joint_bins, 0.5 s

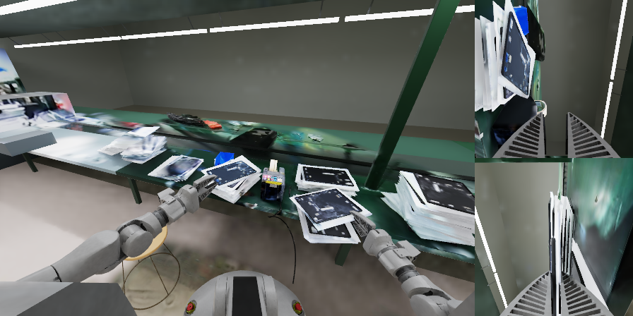R joints -98 -51 -18 -67 139 -11 42, 312 -467 56, 100 8 0, 0 0 -100, 8. L joints 86 56 26 -104 -136 7 -14, 360 127 200, 82 -57 0, 0 0 100, 28. Base. Camera -243 25 614, 89 0 -45, 0 -100 -1

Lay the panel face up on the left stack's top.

108 120 142 90 135 146 115 0 128 128 128 128 128 128 128 63 128 128 128
